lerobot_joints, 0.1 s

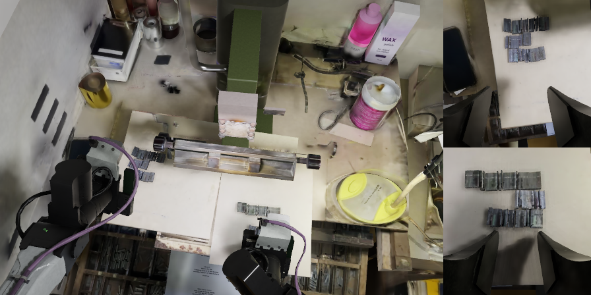R joints 52 54 9 -3 44 36, 205 -136 24, 84 -5 -53, -4 -100 3, 48. L joints -5 58 26 -7 6 4, 287 194 85, 77 -16 -62, -20 -98 0, 69. Camera 9 -44 901, 43 2 -90, 9 -100 2
{"right_j1.pos": 51.8, "right_j2.pos": 53.7, "right_j3.pos": 9.2, "right_j4.pos": -3.3, "right_j5.pos": 44.3, "right_j6.pos": 35.7, "right_grip.pos": 55, "left_j1.pos": -4.8, "left_j2.pos": 57.5, "left_j3.pos": 26.4, "left_j4.pos": -7.0, "left_j5.pos": 5.6, "left_j6.pos": 4.2, "left_grip.pos": 80}

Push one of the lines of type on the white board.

{"right_j1.pos": 53.4, "right_j2.pos": 49.3, "right_j3.pos": 14.7, "right_j4.pos": -14.1, "right_j5.pos": 44.1, "right_j6.pos": 37.7, "right_grip.pos": 59, "left_j1.pos": -4.8, "left_j2.pos": 57.5, "left_j3.pos": 26.4, "left_j4.pos": -7.0, "left_j5.pos": 5.6, "left_j6.pos": 4.2, "left_grip.pos": 80}
